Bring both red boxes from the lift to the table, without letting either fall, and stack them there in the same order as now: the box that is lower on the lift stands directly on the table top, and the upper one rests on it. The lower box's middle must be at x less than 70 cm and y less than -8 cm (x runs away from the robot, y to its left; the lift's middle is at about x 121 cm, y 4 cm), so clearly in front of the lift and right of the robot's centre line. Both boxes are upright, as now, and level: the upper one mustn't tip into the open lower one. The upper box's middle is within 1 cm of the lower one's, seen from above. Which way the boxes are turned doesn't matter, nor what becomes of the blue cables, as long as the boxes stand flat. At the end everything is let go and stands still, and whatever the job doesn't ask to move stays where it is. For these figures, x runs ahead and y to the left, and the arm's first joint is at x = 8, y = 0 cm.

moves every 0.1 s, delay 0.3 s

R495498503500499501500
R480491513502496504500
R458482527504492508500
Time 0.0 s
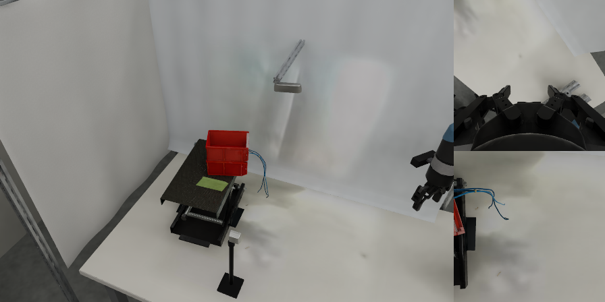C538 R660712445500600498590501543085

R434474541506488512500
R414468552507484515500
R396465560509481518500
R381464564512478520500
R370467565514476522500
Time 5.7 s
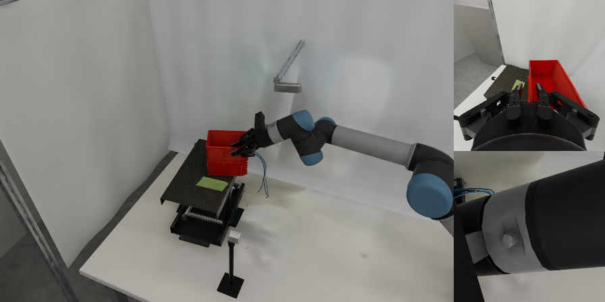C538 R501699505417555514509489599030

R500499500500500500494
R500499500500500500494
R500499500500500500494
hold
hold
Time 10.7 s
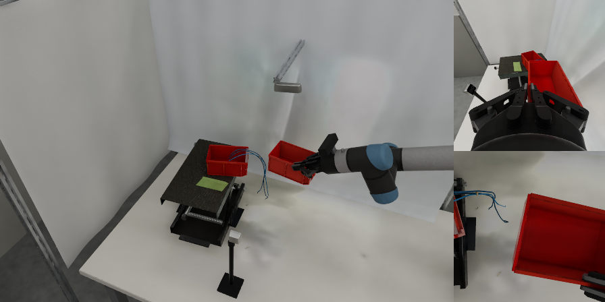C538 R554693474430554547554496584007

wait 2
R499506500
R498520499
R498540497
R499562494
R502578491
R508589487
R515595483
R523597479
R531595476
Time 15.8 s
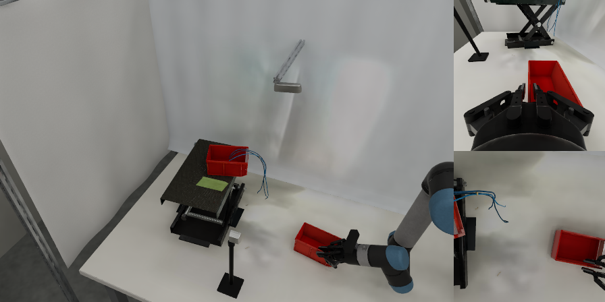C538 R585783451430555547554496584025

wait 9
R500496500
R501491500
R502488500
R502487500
R502488500
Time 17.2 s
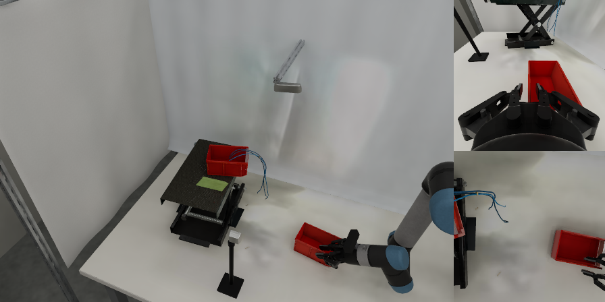C538 R585782451430555546554496584032

R502487499
R502488499
R502488499
R502493500
R501497500
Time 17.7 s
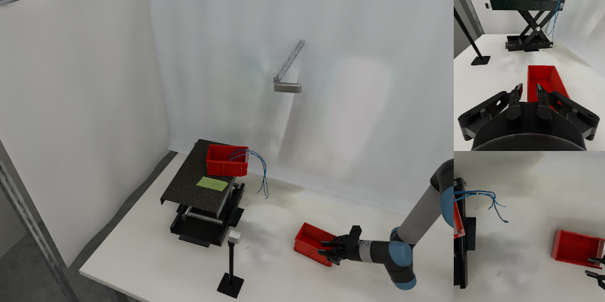C538 R586776451430555547554497584032

hold
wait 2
R496498501
R485492508500498499500
R469482517500495499500
R454469527500492499500
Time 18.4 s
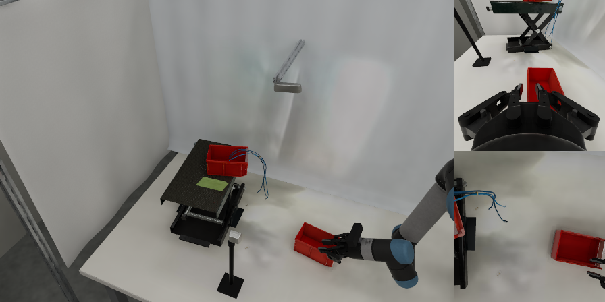C538 R586774451430555546554497584032

R445455535501491500500
R442441542501489500500
R444429545501489500500
R451419545501488500500
R460414542501489501500
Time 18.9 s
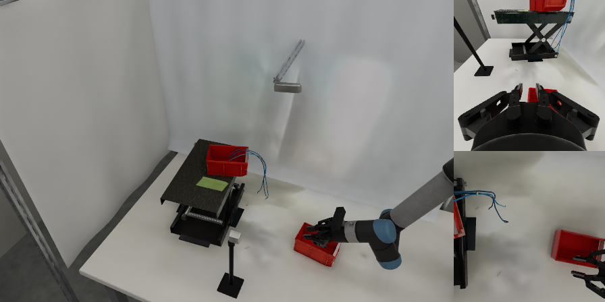C538 R569762461427556540545496589032

R470415538502489501500
R479422531502491502500
R488436523502493501500
R494458514501496501500
R498481506
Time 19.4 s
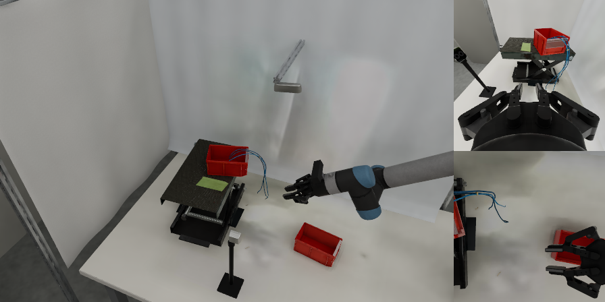C538 R550726480421555527529494596032

R499495502
hold
hold
hold
hold
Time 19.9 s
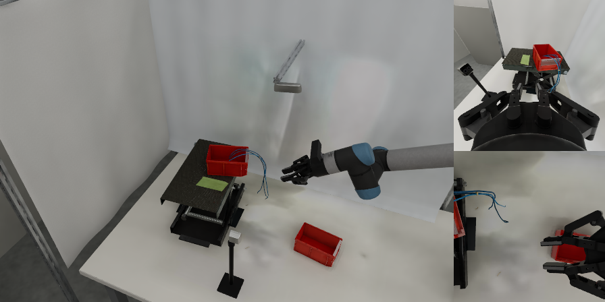C538 R548713485419554524524493597032

R495498504
R481496512500498500500
R463494523500496500500
R449495533500494500500
R443496537500493500500
R444498537500493499500
R450500533501493499500
R461503527501494499500
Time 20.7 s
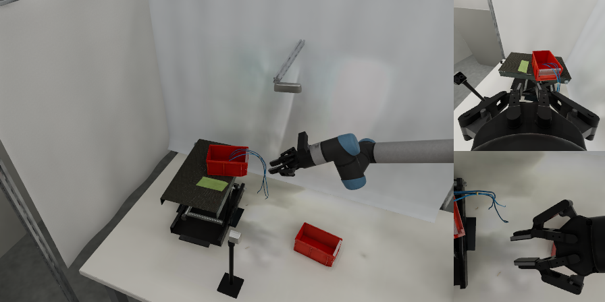C538 R534709493418553520519493598032

R475505518500496500500
R489506508
R497506502
R499506500
R499506500
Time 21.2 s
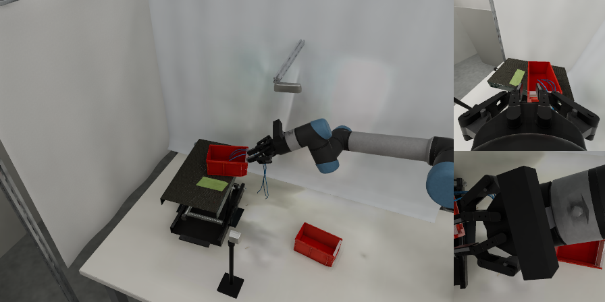C538 R516707505416553513510492599032

R499506500
R500506500
R499506500
R499506500
R499505500
R500506500
R500506500
R500504500
R499503500
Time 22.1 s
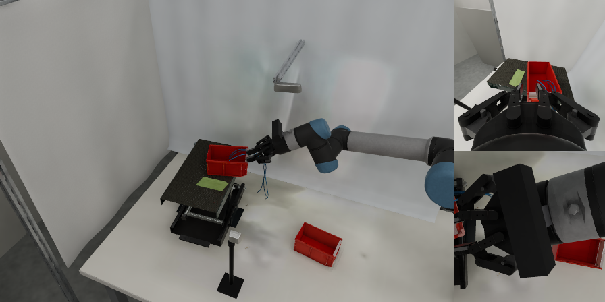C538 R516707505416553513510492599032

R499504500
R499504500
R500504500
R500504500
R500504500
R499503500
R499503500
R500503500
R500503500
R500502500
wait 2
R495503500
R490505501
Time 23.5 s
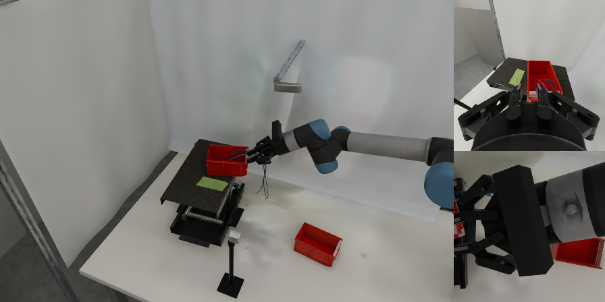C538 R516708506416553512510492599032

R486507501
R485507501
R485508501
R486508501
R486510500
R486510500
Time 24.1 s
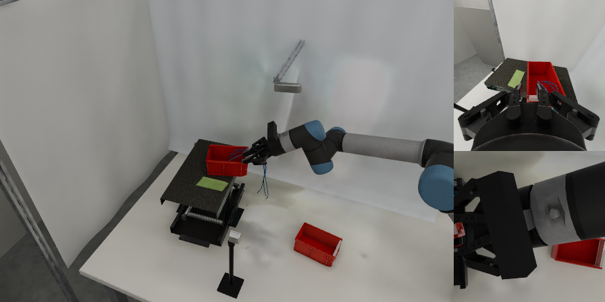C538 R511710506416553513510492599032

R486511500
R487511501
R488512500
R489512500
R492509499
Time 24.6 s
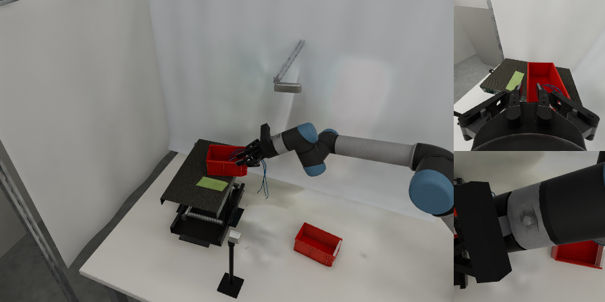C538 R505713507416553513510492599032

R492508500
R492508500
R493508500
R494507499
R495507499
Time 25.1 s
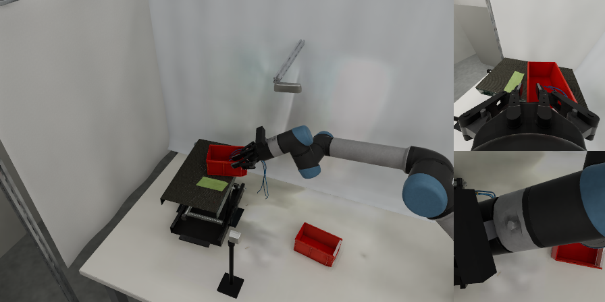C538 R502716507416553513510492599032

R496506499
R498504499
R499502499
R499502499
R499503499500499500468
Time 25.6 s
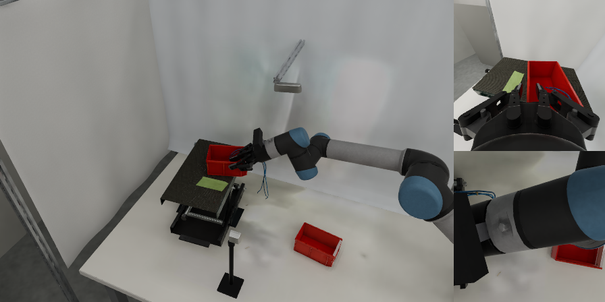C538 R500718507416553512510492599032

R499503499500499500468
R499502499500500500471
R499501500500500500486
R499501500500500500494
R500501500500500500494
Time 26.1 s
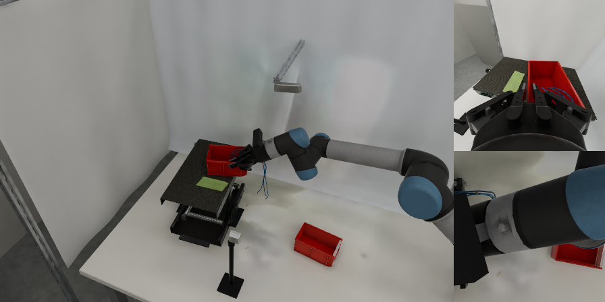C538 R499719507416553512509492599010

R500501500500500500494
hold
hold
hold
hold
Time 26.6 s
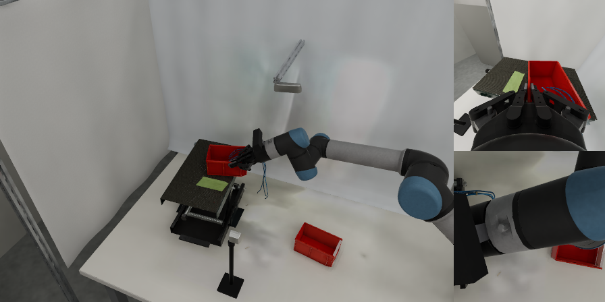C538 R499719507416553512509492599007

R500497500
R500494500
R501489500
R502485500
R504482500
R505481500
R504484500
R503489499
R501493500
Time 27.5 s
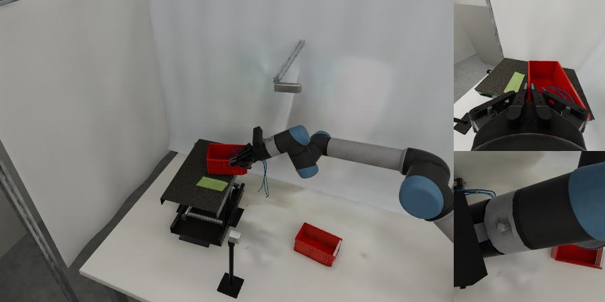C538 R500716507416554512509493599007

R501493500
R501492500
R501494500
R501494500
R501493500
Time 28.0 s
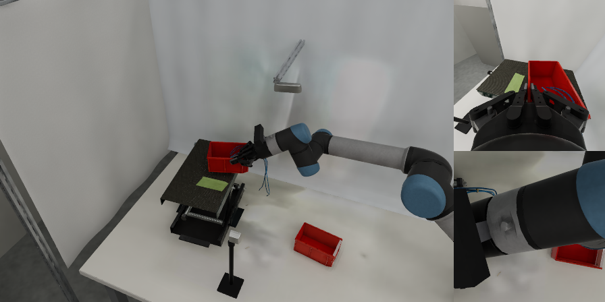C538 R501714507416554512509493599007

R501494500
R501494500
R501494500
R500495500
R500496500
R500497500
hold
